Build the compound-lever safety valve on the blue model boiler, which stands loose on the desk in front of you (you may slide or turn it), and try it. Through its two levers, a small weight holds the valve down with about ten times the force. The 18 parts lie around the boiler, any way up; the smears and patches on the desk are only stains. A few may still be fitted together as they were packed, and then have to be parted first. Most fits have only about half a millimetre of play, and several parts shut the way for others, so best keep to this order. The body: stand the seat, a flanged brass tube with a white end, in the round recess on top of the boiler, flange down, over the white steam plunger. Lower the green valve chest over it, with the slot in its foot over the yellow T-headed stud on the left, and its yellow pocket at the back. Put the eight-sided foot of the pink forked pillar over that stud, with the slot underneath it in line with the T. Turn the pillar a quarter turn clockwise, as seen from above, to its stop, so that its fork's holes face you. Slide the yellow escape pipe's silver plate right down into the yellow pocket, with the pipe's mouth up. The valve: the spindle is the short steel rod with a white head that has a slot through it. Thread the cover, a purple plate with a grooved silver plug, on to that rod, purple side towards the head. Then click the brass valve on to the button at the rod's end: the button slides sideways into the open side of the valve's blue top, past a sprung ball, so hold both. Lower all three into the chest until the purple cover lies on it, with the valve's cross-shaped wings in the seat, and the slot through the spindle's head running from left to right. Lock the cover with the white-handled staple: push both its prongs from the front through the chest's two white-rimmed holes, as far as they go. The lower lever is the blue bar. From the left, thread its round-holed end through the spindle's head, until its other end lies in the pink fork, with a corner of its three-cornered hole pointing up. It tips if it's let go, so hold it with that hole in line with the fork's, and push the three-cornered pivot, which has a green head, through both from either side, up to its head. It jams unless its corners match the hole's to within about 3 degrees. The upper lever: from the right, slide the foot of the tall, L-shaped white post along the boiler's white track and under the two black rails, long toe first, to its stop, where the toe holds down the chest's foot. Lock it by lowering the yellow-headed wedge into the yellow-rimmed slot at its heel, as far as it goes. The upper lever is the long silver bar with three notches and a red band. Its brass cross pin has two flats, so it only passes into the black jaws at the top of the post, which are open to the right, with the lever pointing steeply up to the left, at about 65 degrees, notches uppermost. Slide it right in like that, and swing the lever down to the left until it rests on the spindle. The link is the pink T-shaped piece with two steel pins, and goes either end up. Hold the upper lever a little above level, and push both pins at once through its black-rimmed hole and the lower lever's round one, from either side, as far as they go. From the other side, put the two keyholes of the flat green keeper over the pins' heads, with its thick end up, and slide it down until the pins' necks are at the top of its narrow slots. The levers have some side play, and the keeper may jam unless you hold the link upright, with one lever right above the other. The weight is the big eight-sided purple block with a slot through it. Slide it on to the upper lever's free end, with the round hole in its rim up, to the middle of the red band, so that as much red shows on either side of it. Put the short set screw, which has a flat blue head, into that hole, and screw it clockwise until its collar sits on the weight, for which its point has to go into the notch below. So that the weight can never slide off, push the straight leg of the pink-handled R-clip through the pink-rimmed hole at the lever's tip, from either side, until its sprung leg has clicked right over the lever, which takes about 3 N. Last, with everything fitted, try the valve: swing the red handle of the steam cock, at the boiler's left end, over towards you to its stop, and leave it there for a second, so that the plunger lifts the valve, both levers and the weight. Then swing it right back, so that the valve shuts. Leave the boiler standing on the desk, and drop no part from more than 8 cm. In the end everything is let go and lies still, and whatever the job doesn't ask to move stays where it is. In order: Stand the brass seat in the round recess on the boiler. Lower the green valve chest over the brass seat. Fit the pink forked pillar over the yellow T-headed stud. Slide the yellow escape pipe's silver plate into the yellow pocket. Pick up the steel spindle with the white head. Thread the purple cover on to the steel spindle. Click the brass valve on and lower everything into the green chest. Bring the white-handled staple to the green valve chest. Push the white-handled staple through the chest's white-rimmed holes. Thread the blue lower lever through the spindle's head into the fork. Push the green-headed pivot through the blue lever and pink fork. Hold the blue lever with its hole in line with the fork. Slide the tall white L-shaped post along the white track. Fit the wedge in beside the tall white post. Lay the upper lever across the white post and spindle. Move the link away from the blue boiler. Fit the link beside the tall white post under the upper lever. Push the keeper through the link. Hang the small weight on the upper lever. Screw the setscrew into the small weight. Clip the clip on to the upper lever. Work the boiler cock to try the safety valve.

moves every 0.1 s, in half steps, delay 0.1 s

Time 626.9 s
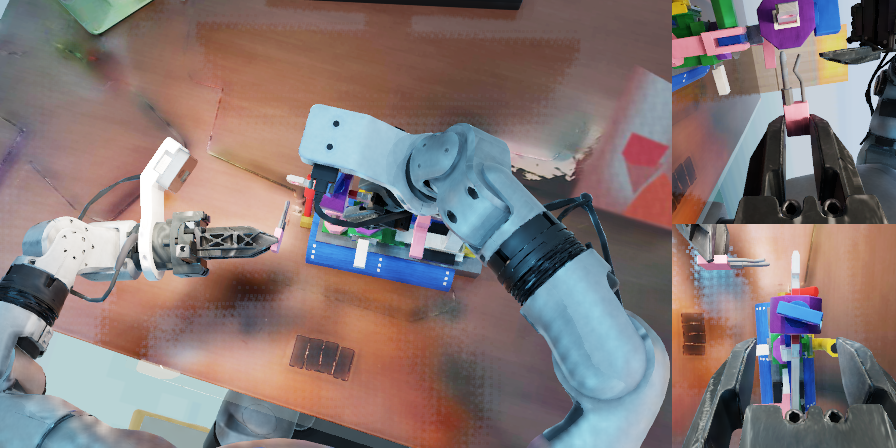C577 R505695303452586515526498596053e547645259 L487703292600493503494401492016e426686257

L502482502503500493490
L505482503505500493490
L505482503505500493490
L503484504505500493490
L502484502505500493490
L502482502505500493490
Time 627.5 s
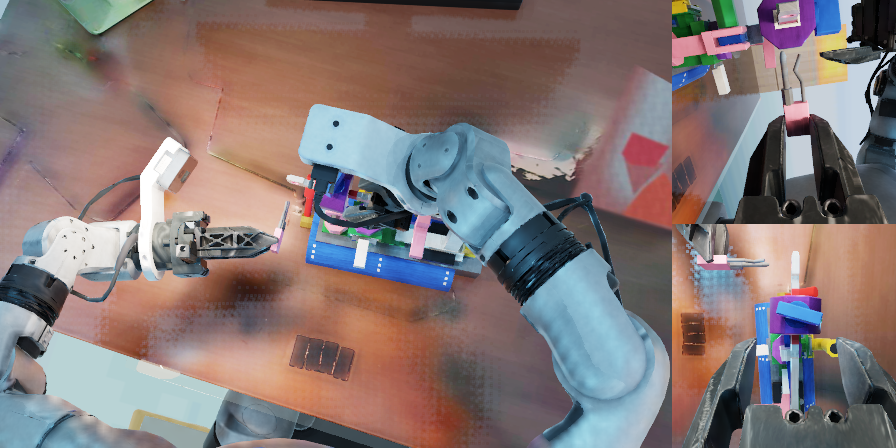C577 R505695303452586515526498596053e547645259 L487703292600493503493401492016e426687257

L504482501503500493490
L504482501503500493490
L505482503503500493490
L504482501505500493490
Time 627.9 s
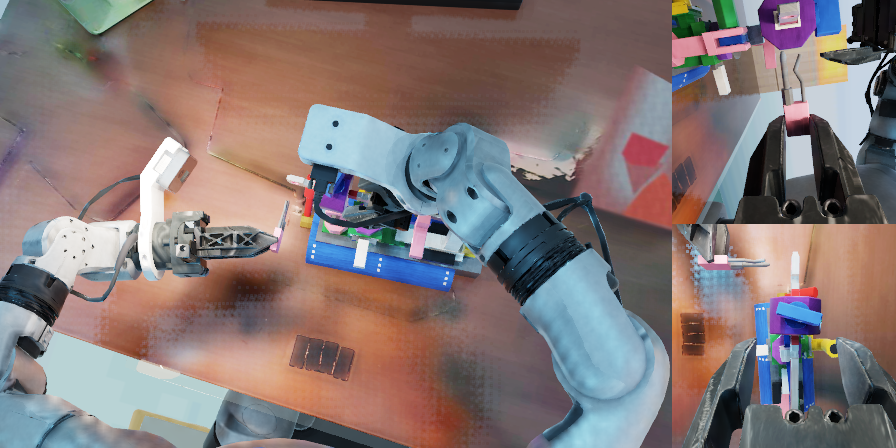C577 R505695303452586515526498597053e547645259 L487703292600493503493401492016e426687257

L504482501505500493490
L504482501505500493490
L502482502505500493490
L502482502505500493490
L502486502
L502488502
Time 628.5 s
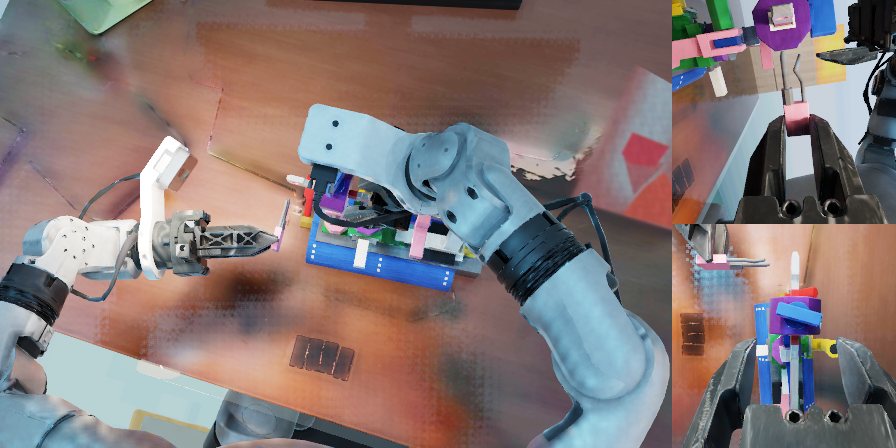C577 R504695303452586515526498597053e547645259 L487702292600492503492401491016e426687257

L502488502
L502490502
L502490502
L502490502
L502490502
L502490502
L500490502
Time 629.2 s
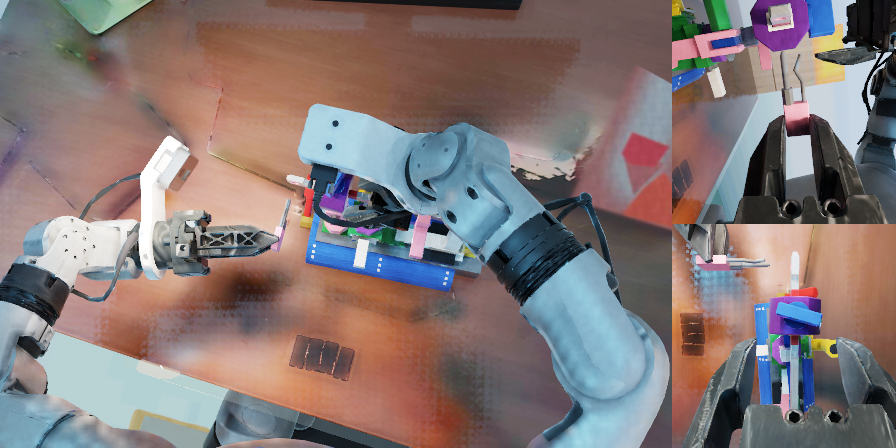C577 R504695303452586515526498597053e547645259 L487702292600491503492401491016e426687257

L502492500
L502492500
R496506501 L502492500
R492514502 L500492500
R491518504498502498500 L500492500
R493520503 L500494502
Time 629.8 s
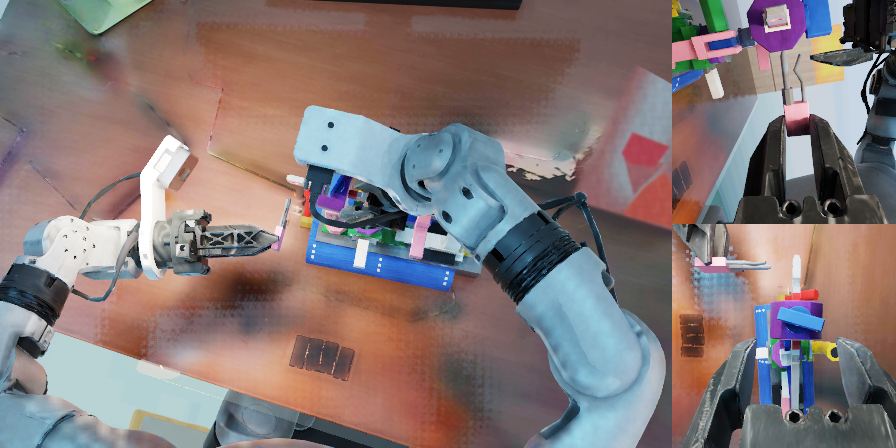C577 R503696303452586515525498597053e546645260 L487701292600491503491401491016e426687257

R497518505 L500494502
R501518504 L500494502
R498516502 L500494502
R500512502 L500494500
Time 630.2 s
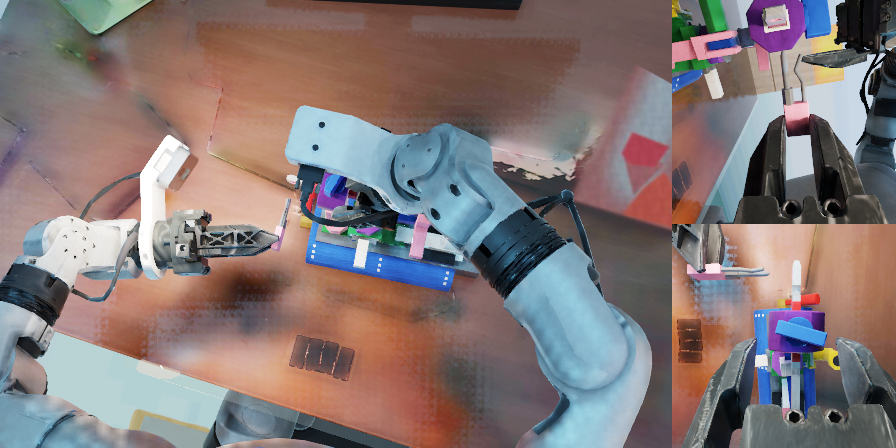C577 R502698304452586515526498597053e545647261 L487701292600491503491401490016e426687257

R500512502498502498494 L500494500
R500512500498502498494 L500494502
R500514500 L500494502
R500514500 L500496502
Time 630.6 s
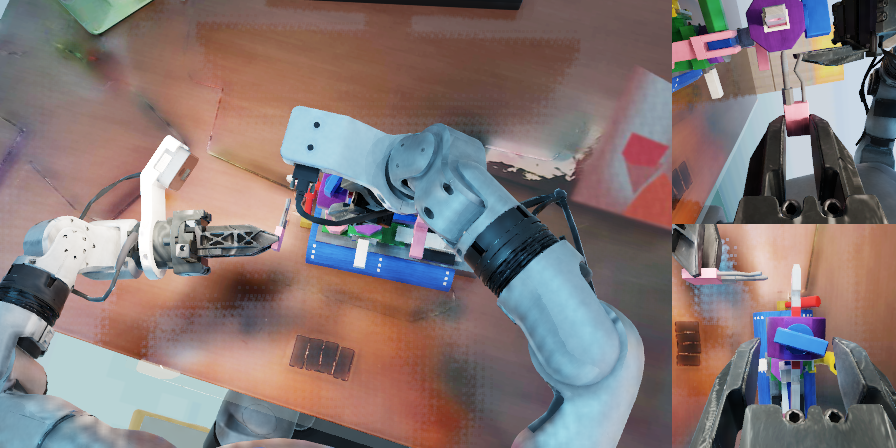C577 R501699304452587515526498596048e544647261 L487701292600491503491401490016e426687257

R500514500 L500496502
R500514502 L500496502
R500512502 L500496502
R500512500 L500494500
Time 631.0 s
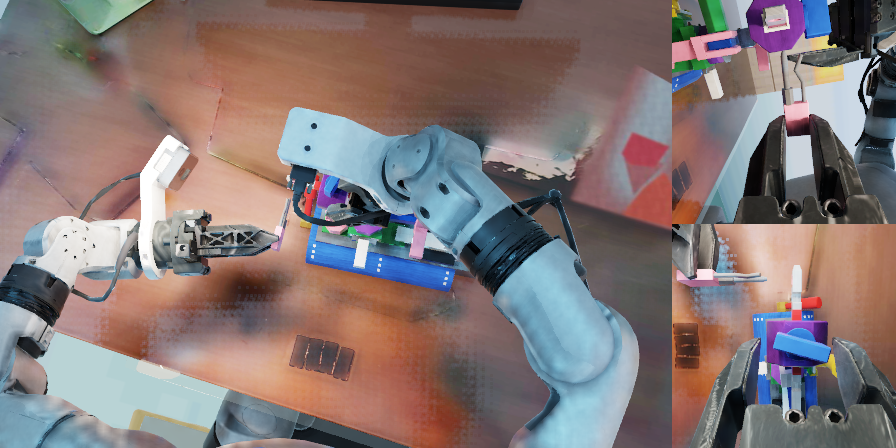C577 R500701304452587514526499596048e543648262 L487701292600491503491401490016e426687257

R500512500 L500496500
R500514500 L500496500
R498512500
R500512502
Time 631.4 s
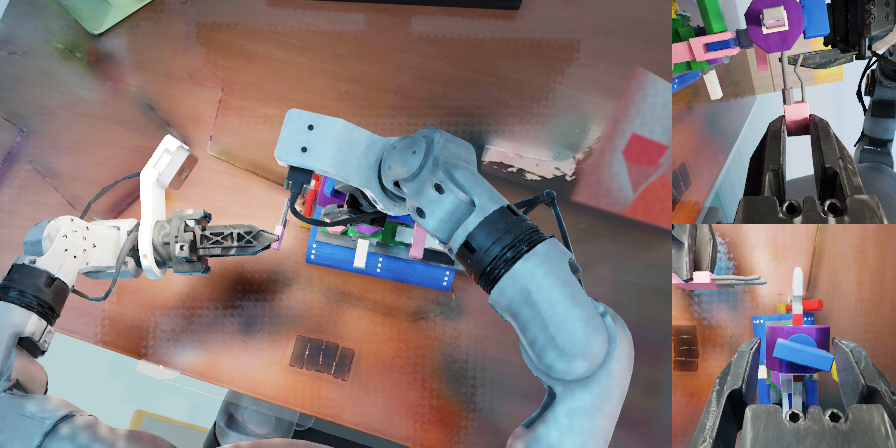C577 R500702304452587514526499596048e543649262 L487701292599490503491401490016e426687257

R500512500
R502510500
R502508500
R504506499
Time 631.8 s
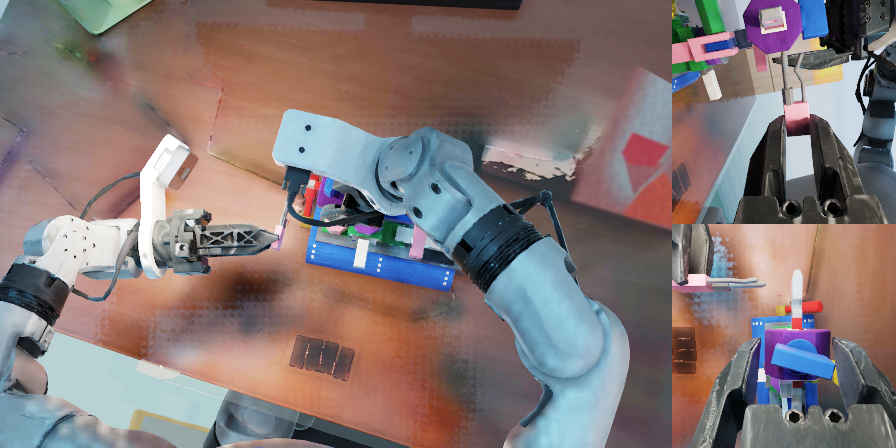C577 R499703305452587514527498596048e542650262 L487701292599490503491401490015e426687257

R504506499
R504506499
R504506499
R504506499
R504506497
R504506497
R504506497
R504506497
R504506497
R504506497
R502504498
hold
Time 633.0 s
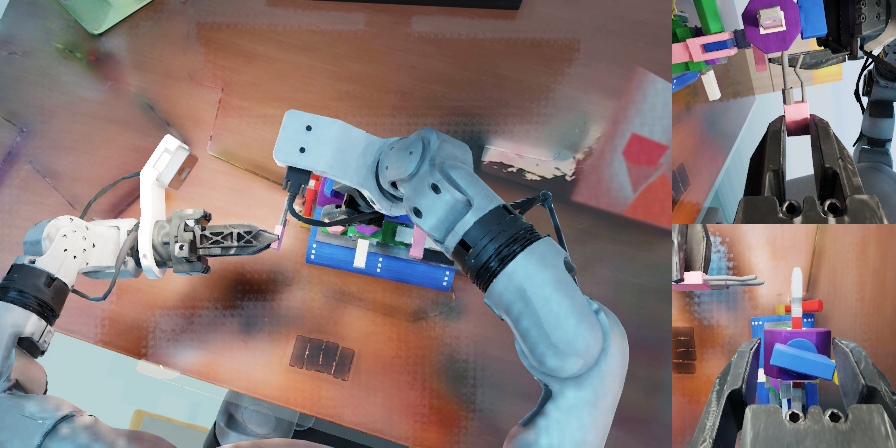C577 R499704305453587514527499596048e542650262 L487701292599490503490401490015e426687257

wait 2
R502500500498500500494
R502500500498500500494
R502500502498502500488
R500500500500500500488
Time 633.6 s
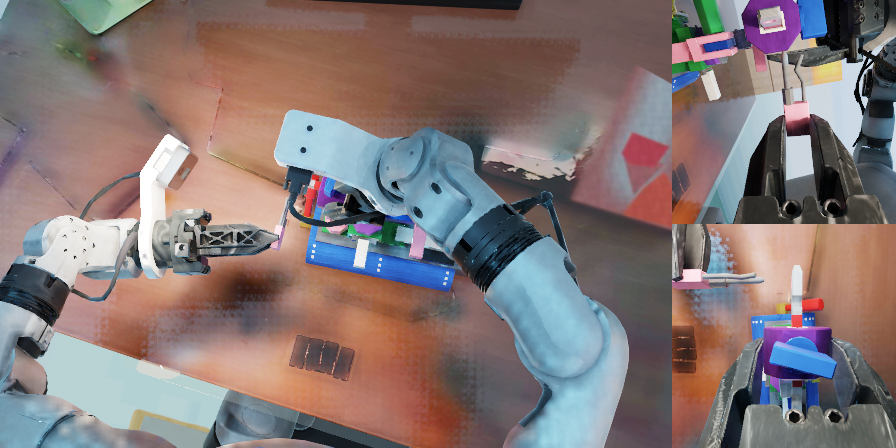C577 R500704305453587514527499596041e542650262 L487701292599490503490401490015e426687257

R500500500500500500488
R500500500500500500494
R500500500500500500494
R500500500500500500494
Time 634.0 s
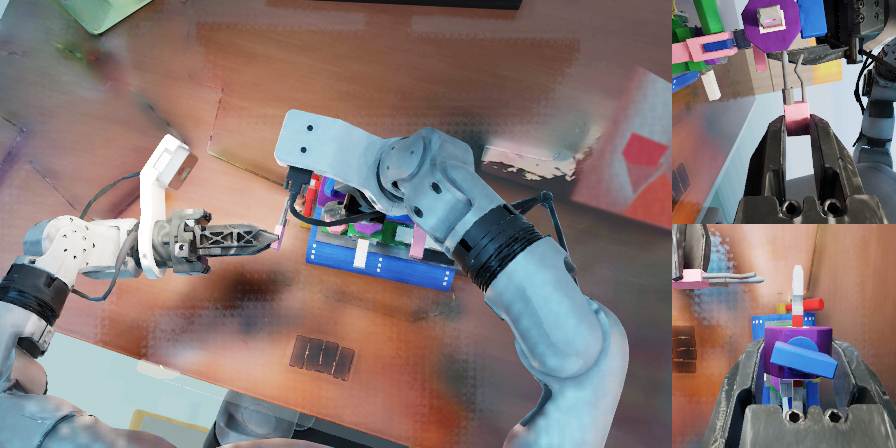C577 R500704305453587514527499596040e542650262 L487701292599490503490401490015e426687257

R500500500500500500504
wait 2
L503500504497500505490
L503500507496500509490
L502500510496500509490
L502498512496498509490
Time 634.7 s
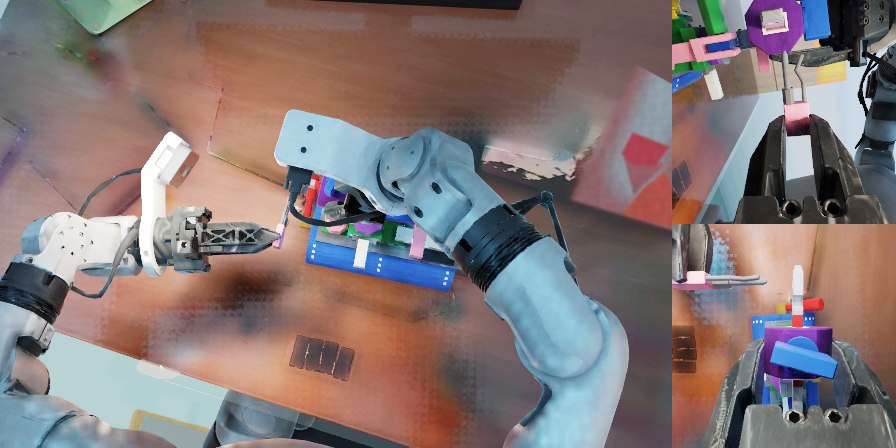C577 R500704305453587514527499596040e542650262 L488701292600493503494401491015e426688257

L504498511496498509490e518530499
L502494512495498507490
L498496509497500507490
L497498505
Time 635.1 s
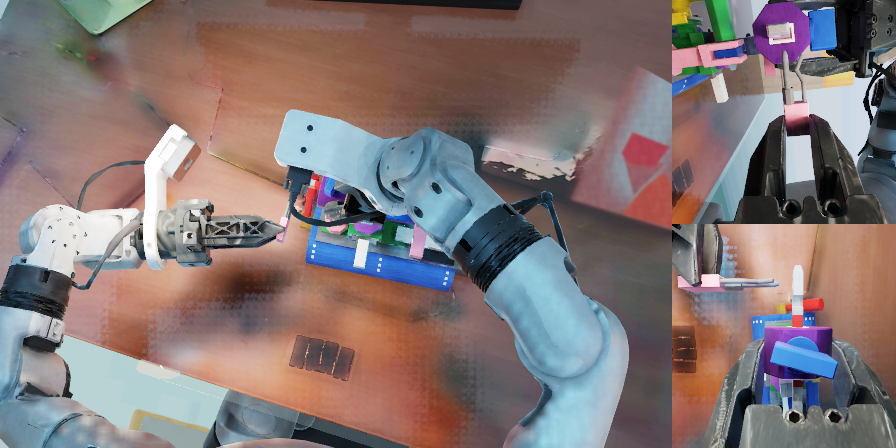C577 R500704305453587514527499596040e542650262 L488701294600498503498400494015e429691257

hold
hold
hold
hold
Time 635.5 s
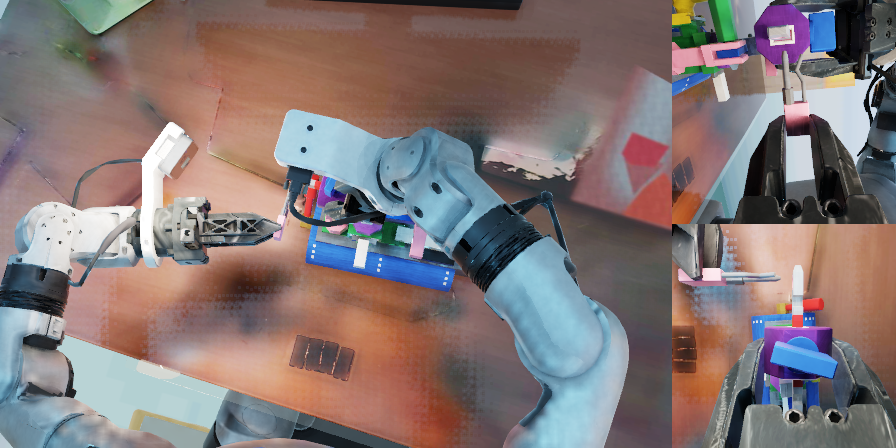C577 R500704305453587514527499596040e542650262 L488701294600500503500400495015e429692257

hold
hold
hold
L502500502
L501498504
